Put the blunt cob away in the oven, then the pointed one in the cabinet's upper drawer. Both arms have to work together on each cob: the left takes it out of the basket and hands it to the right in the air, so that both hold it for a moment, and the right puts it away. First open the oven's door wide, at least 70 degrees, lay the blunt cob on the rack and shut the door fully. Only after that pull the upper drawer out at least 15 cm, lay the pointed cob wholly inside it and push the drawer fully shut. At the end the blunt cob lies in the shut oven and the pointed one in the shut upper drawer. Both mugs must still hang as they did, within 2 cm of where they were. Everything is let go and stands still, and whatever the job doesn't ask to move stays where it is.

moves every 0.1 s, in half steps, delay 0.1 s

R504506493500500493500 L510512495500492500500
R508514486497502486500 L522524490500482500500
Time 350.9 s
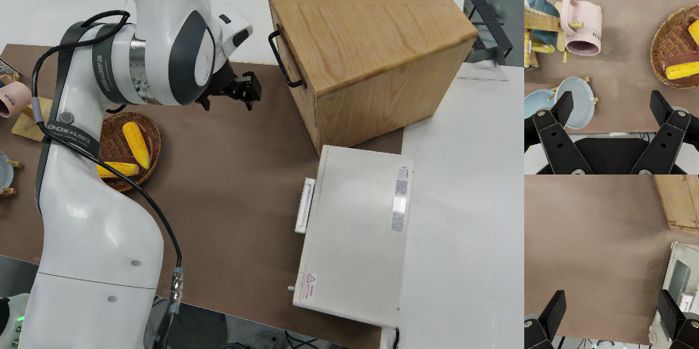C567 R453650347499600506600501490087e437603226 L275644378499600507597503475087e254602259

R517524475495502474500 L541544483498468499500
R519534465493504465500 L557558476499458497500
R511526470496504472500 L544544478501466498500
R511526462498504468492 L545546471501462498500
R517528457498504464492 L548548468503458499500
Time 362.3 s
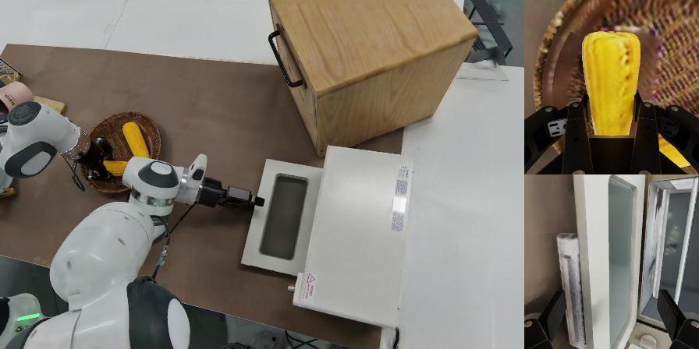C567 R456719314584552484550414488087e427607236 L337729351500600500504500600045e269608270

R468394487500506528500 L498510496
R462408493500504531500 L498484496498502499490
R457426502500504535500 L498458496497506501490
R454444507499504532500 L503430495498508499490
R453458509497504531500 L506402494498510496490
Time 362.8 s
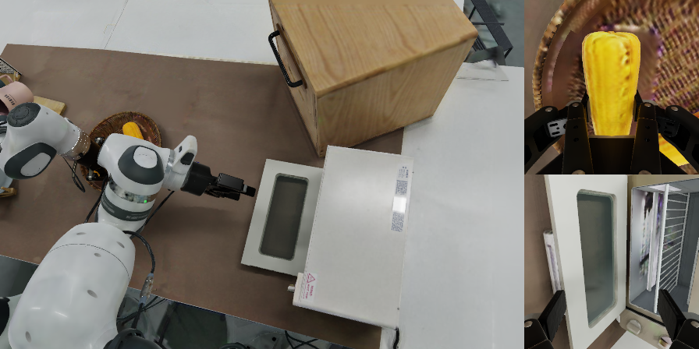C567 R452701316573567487565426483087e428602222 L338727352500600501504499600045e268608268

R454466510497502528500 L508384491496512495490
R453468511497502528500 L528386484493512484490
R455466512497502531500 L547396480491510473490
R456468511497504528500 L553416478490508470490
R454462514497504531500 L567426475487506464490
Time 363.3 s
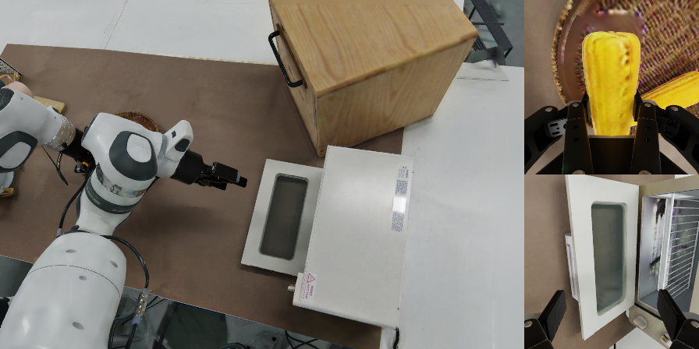C567 R447693321562578490576438481087e429601217 L344711351510599502507498600045e266605263

R448458516498502534500 L580430476488506458490
R444454520499502537500 L591432478490506452490
R444452520498500538500 L593432482492506448490
R452464513496500530500 L568446488494506459490
R451466515496500530500 L568448488496506460490
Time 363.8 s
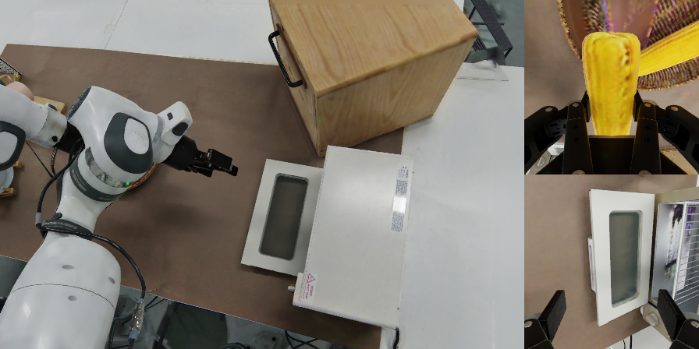C567 R441684326546589494586454478087e429600214 L359701347536593496506502600045e265604260

R446466516496500533500 L574446486496506456490
R452476510493500526500 L558454489498506464490
R450470514494500529500 L564456487498506461490
R444466515494500534500 L571456487499508455490
R437458518495498539500 L584454485499508448490
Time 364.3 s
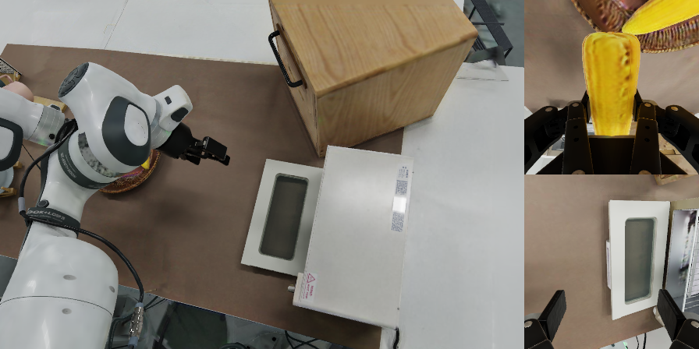C567 R436676330532595498592468477087e430600213 L371695345557582493507504600045e266604260

R435452519497498540500 L588456486498508445490
R430452519499496539500 L592460488499508443490
R427456516502492539500 L595462490499506443490
R422460513505490538500 L597466494502506443490
R418464511509488536500 L601466496502506443490
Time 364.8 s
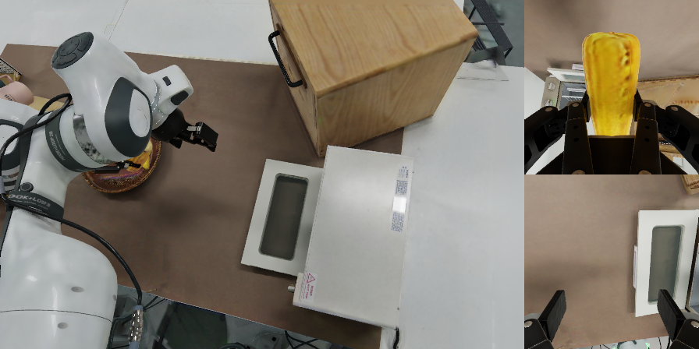C567 R428666336511599506597491477087e431600212 L386690341580559490509505599045e268606263

R420468508508488533500 L599466499504504444490
R425476504507488527500 L593464505503504448490
R433484499504488524500 L582464508503504453490
R445498495500490519500 L561462511503506464490
R449504492499492518500 L553460513504506467490
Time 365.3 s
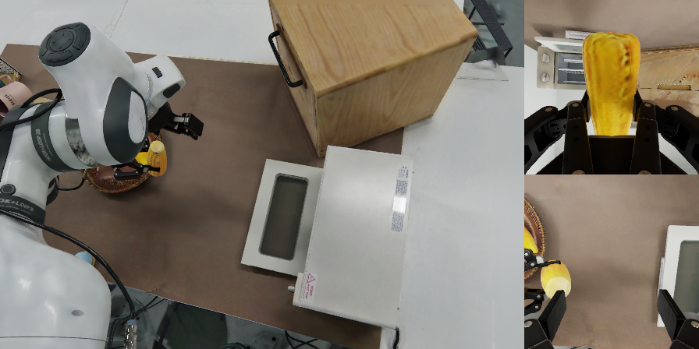C567 R421658339497599517598506482087e431599209 L399691338592539489510504599045e271608268

R451508489497492517500 L548458513504504470490
R451510489498492515500 L548458510505504468490
R452510487496492514500 L544460508506504471490
R453510485496492514500 L541460509505504473490
R451510484494492513500 L538460511505502473490
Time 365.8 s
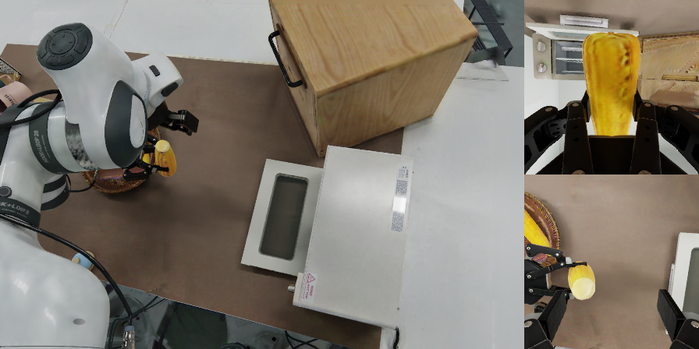C567 R418656341493598521598511483087e431599207 L404690338594530488511504599045e273611272

R453512485494492513500 L538458511505502473490
R453512485494492513500 L535460512505502473490
R455516485494492510500 L529460513506502478490
R459518482492492509500 L522460513507502481490
R460520481492492509500 L519460514506502483490
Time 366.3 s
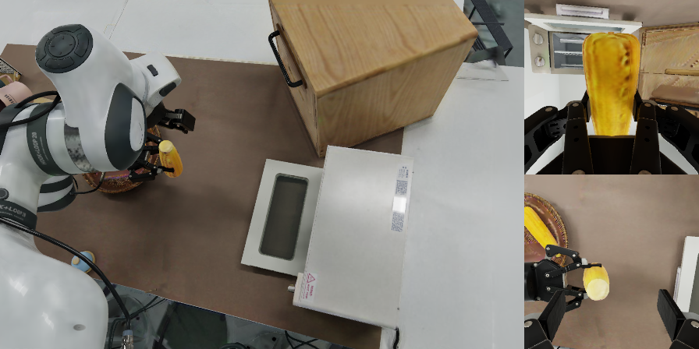C567 R417654341490597523598514485087e430599206 L407690337596524487512504599045e275612275

R460520481490494508500 L517458515506502483490
R462520482490494508500 L515460514506500483490
R462520482490494508500 L515460514505500484490
R467518485491494506500 L512470512506500487490
R479512488492496505500 L509480508505502491490
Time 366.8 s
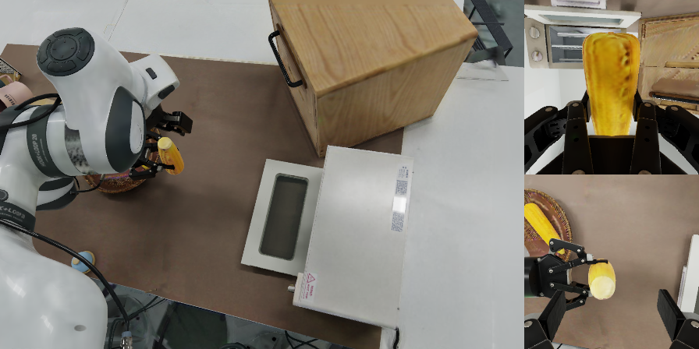C567 R413656340487597522598516487087e430599206 L409686339597519488512502599045e275612275

R489506491493498503500 L505492503
R498502496
hold
hold
R500496504
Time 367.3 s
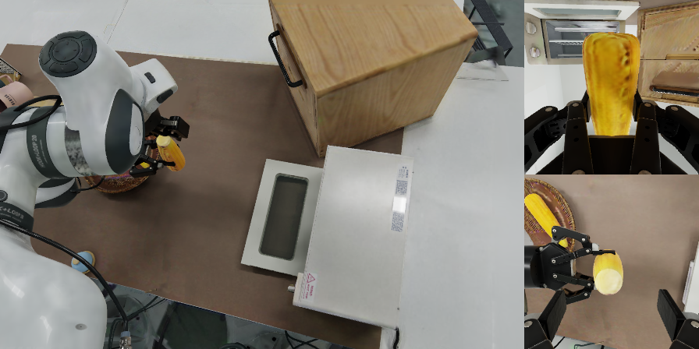C567 R412657338485597519598517487087e430599206 L410685339598517487513500599045e275613276

R500496504
R499496506
R499496506
R499498506
R500500504
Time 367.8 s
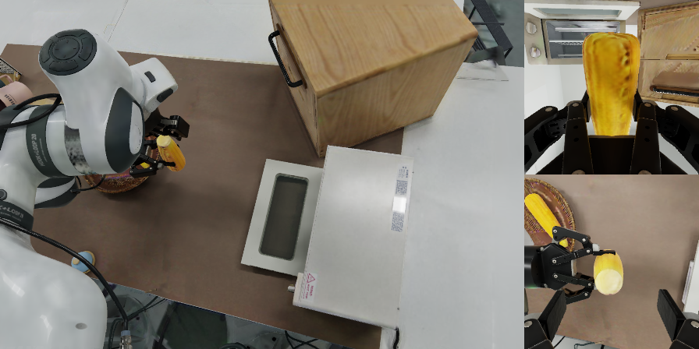C567 R412657339485597519598517487087e430599206 L410685339598517487513500599045e275613276

hold
hold
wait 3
R497518498
R494538499
R491562499501500498494
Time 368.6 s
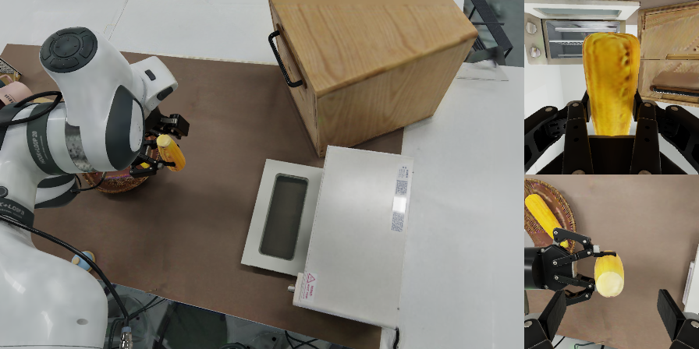C567 R411658339485597518598517487087e430599207 L410685339598517487513500599045e275613276

R487582502503500499494
R488582504504500500493
R489578503
R490566501
R490558501505502499500
